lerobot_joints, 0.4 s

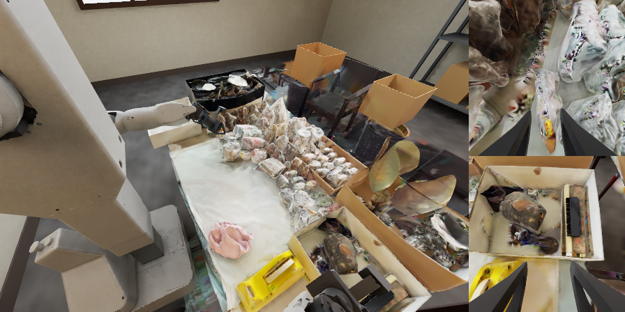R joints -30 -90 59 100 -91 -20 -7, 554 -554 192, 66 4 -75, 7 -100 0, 49. L joints -2 25 -14 -108 69 43 -51, 556 245 82, 61 3 -79, 24 -96 15, 34. Camera 298 -517 721, 28 64 -72, 92 -40 0
{"right_j1.pos": -30.0, "right_j2.pos": -89.7, "right_j3.pos": 59.0, "right_j4.pos": 99.6, "right_j5.pos": -90.6, "right_j6.pos": -19.6, "right_j7.pos": -7.3, "right_grip.pos": 54, "left_j1.pos": -2.3, "left_j2.pos": 25.1, "left_j3.pos": -14.5, "left_j4.pos": -107.7, "left_j5.pos": 69.2, "left_j6.pos": 43.3, "left_j7.pos": -51.4, "left_grip.pos": 37}

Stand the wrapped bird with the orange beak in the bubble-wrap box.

{"right_j1.pos": -30.0, "right_j2.pos": -89.7, "right_j3.pos": 59.0, "right_j4.pos": 99.6, "right_j5.pos": -90.6, "right_j6.pos": -19.6, "right_j7.pos": -7.3, "right_grip.pos": 55, "left_j1.pos": -1.9, "left_j2.pos": 25.9, "left_j3.pos": -15.3, "left_j4.pos": -107.6, "left_j5.pos": 70.1, "left_j6.pos": 42.4, "left_j7.pos": -51.6, "left_grip.pos": 18}
